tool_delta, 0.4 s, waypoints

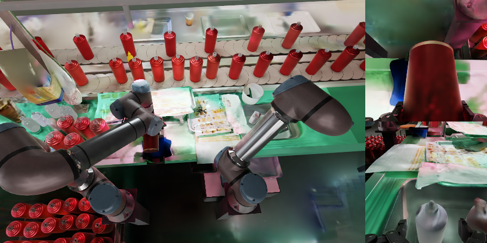R 500 1046 599, -78 62 -11, -14 0 99, 78. L -180 939 489, 1 97 -24, -100 0 -7, 81. Camera 1072, -1 86 52, 100 1 0

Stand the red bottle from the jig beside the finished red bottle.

R500500499500500500501 L502508485501500500461
